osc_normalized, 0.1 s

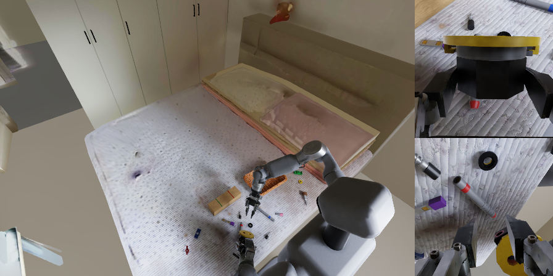R 374 -55 117, -33 50 -80, -93 -30 20, 33. L 278 64 118, 54 -57 -62, -76 -65 -7, 64. Camera 41 520 1495, 56 -40 -73, -58 -81 0

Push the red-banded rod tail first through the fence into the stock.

[0.039, 0.003, -0.045, 0.033, -0.052, 0.096, 0.22, 0.000, 0.000, 0.000, 0.000, 0.000, 0.000, -0.01]
